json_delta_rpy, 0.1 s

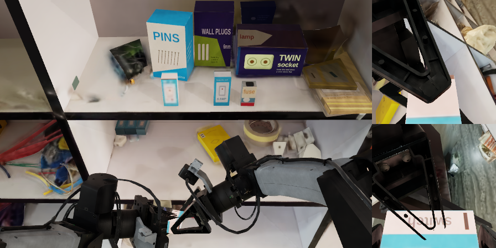R 250 56 92, -32 85 -42, 75 -4 -66, 84. L 247 69 89, 29 -87 -39, -65 12 -75, 19. Camera -80 1 728, 70 7 -71, 7 -100 -3

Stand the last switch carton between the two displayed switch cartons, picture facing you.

{"right": {"position": {"x": 0.4, "y": -0.5, "z": 0.7}, "rotation": {"roll": 0.1, "pitch": -0.1, "yaw": 0.1}}, "left": {"grip": 0.00}}
